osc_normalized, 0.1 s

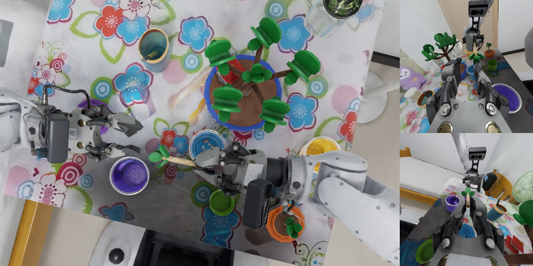R 269 56 200, -11 99 2, 95 10 30, 8. L 284 169 193, 9 -99 8, -95 -11 -30, 27. Camera 281 65 849, 6 0 -100, 24 -97 2

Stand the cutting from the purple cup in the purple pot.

[-0.002, 0.002, 0.000, 0.000, 0.000, 0.000, 0.96, -0.010, 0.000, -0.004, 0.000, 0.000, 0.000, 0.55]
